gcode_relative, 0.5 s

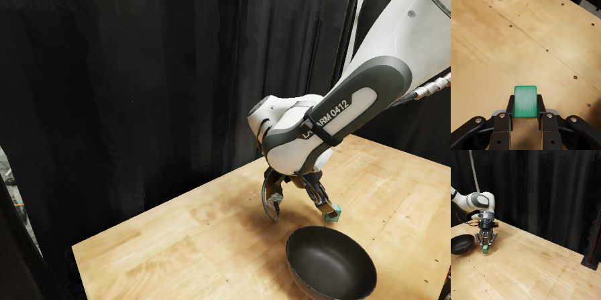R 479 59 47, -45 -44 -78, -73 68 4, 28. Camera 262 568 481, 71 -52 -48, -58 -82 2

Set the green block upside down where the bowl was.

G91 G1 X0.1 Y-0.3 Z-16.9 A-0.1 B-0.2 C0.2 S0.4
